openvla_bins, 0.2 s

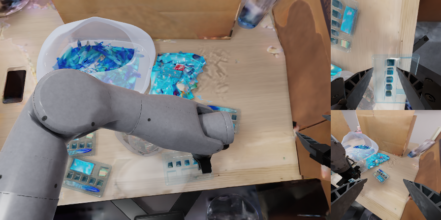R 345 37 552, -39 -40 83, 87 -46 18, 82. L 104 151 773, 2 40 91, 14 90 -40, 54. Camera 848, 0 -41 -91

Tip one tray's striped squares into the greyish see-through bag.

128 128 128 128 128 128 254 128 134 138 126 123 134 152
